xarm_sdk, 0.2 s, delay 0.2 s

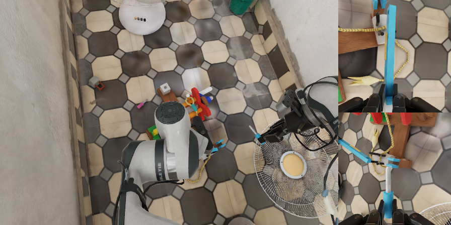R 357 -307 267, -16 50 -85, 46 -72 -52, 15. L 358 -11 210, -24 -17 -96, -97 -7 25, 16. Camera 308 115 1003, 27 -14 -95, -21 -97 8
right.set_servo_cartesian([357.3, -306.7, 266.7, -148.7, -6.6, 28.3])
right.set_gripper_position(148)
left.set_servo_cartesian([357.7, -11.3, 210.4, 165.3, -8.5, -83.5])
left.set_gripper_position(149)

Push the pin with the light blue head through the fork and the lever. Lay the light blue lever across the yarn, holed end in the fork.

right.set_servo_cartesian([317.0, -257.1, 227.7, -142.6, -4.8, 23.3])
right.set_gripper_position(1)
left.set_servo_cartesian([344.0, -66.5, 186.6, 161.9, -9.0, -67.9])
left.set_gripper_position(0)
